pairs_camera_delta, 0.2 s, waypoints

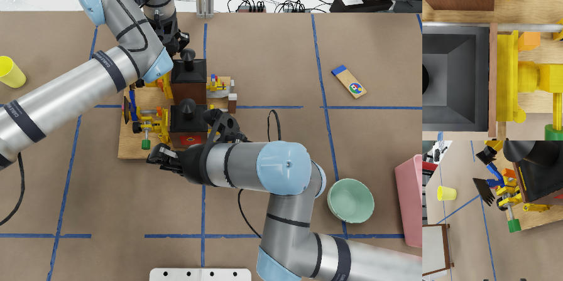R -114 47 590, -74 2 67, 61 44 66, 37. L -124 -251 811, -1 35 94, -100 4 -3, 9. Camera 796, 1 -35 -94

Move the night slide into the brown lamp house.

R: position x=+2 y=+2 z=+3 rotation rx=+0.0 ry=+0.6 rz=+0.9 grip=+1 | L: position x=+2 y=+0 z=-1 rotation rx=+0.1 ry=+0.2 rz=+0.1 grip=-9
